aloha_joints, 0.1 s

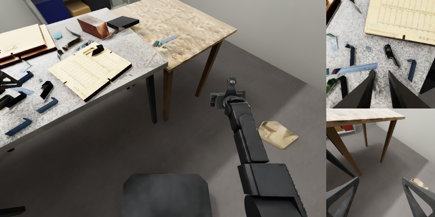R joints -6 9 1 -85 0 0 34, 610 -267 -50, 84 -8 -53, 1 -99 15, 100. L joints 33 -56 0 45 50 -62 -69, 555 588 85, 41 -21 -89, -45 -89 0, 32. Torso joints 40. Base. Camera 217 26 468, 51 0 -86, 1 -100 1
[0.571, -0.971, -0.007, 0.789, 0.865, -1.083, -1.196, 0.32, -0.104, 0.152, 0.013, -1.488, -0.003, 0.008, 0.590, 1.00, 0.040, 0.000, 0.000, 0.000]

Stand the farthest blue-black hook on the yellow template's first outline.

[0.571, -0.971, -0.007, 0.789, 0.865, -1.083, -1.196, 0.32, -0.104, 0.152, 0.013, -1.488, -0.003, 0.008, 0.590, 0.99, 0.040, 0.008, 0.005, 0.000]
